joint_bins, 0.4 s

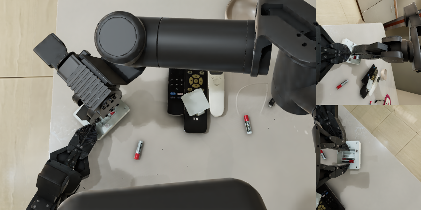R joints -73 -5 96 -84 -145 51 -71, 294 97 42, -1 1 -100, 71 -70 -2, 42. L joints 57 27 -10 -131 -1 4 2, 242 129 44, 81 -37 -45, -45 -89 -8, 0. Camera 147 5 869, 18 -3 -98, -1 -100 2

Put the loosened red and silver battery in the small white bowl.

125 128 131 127 127 126 130 99 128 128 128 128 128 128 128 0
